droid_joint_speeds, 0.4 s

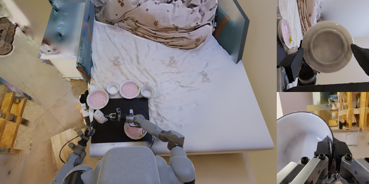R joints -31 78 -42 51 111 -33 -42, 418 237 176, 9 99 8, -6 8 -99, 8. L joints 98 -46 -21 -90 -116 15 49, 368 272 219, 87 -49 9, -6 7 100, 74. Camera 60 -20 1367, 43 -3 -90, -4 -100 1

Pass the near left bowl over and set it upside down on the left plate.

[0.00, 0.00, 0.00, 0.00, 0.00, 0.00, 0.00, 1.00, -0.04, -0.02, 0.02, -0.01, 0.01, -0.01, -0.02, 0.66]
